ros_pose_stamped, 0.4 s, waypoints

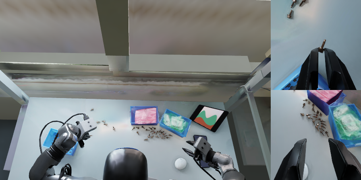R 188 -246 131, 47 69 -54, 82 -57 -2, 32. L 235 197 91, 14 -30 -94, -85 -52 4, 9. Camera 1 -7 1031, 45 -1 -89, 1 -100 2
right_pose: {position: {x: 0.1879, y: -0.2456, z: 0.1312}, orientation: {x: -0.781, y: -0.403, z: -0.419, w: 0.229}}
right_gripper: {position: 0.0316}
left_pose: {position: {x: 0.2354, y: 0.1974, z: 0.0906}, orientation: {x: 0.861, y: -0.480, z: 0.135, w: 0.099}}
left_gripper: {position: 0.0086}

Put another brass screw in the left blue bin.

right_pose: {position: {x: 0.1878, y: -0.2455, z: 0.1312}, orientation: {x: -0.781, y: -0.403, z: -0.419, w: 0.229}}
left_pose: {position: {x: 0.2249, y: 0.2792, z: 0.0975}, orientation: {x: 0.898, y: -0.405, z: 0.155, w: 0.074}}
left_gripper: {position: 0.0000}
